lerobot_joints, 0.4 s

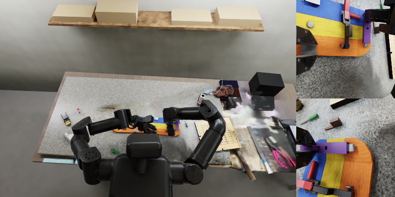R joints 72 -146 -45 -106 32 -8 67, 466 -233 53, 34 -36 -87, 3 93 -38, 10. L joints -59 38 -80 -110 37 42 -29, 369 -63 36, -1 -65 -76, -100 2 0, 20. Camera -151 -37 1344, 53 2 -85, 5 -100 0
{"right_j1.pos": 72.2, "right_j2.pos": -146.4, "right_j3.pos": -44.5, "right_j4.pos": -105.7, "right_j5.pos": 32.4, "right_j6.pos": -8.2, "right_j7.pos": 67.3, "right_grip.pos": 10, "left_j1.pos": -58.7, "left_j2.pos": 38.4, "left_j3.pos": -80.4, "left_j4.pos": -109.9, "left_j5.pos": 37.4, "left_j6.pos": 42.2, "left_j7.pos": -28.5, "left_grip.pos": 19}

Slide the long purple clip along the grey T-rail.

{"right_j1.pos": 72.3, "right_j2.pos": -146.3, "right_j3.pos": -44.6, "right_j4.pos": -105.5, "right_j5.pos": 31.3, "right_j6.pos": -9.4, "right_j7.pos": 66.9, "right_grip.pos": 0, "left_j1.pos": -58.8, "left_j2.pos": 38.4, "left_j3.pos": -80.4, "left_j4.pos": -109.9, "left_j5.pos": 37.4, "left_j6.pos": 42.6, "left_j7.pos": -28.1, "left_grip.pos": 0}
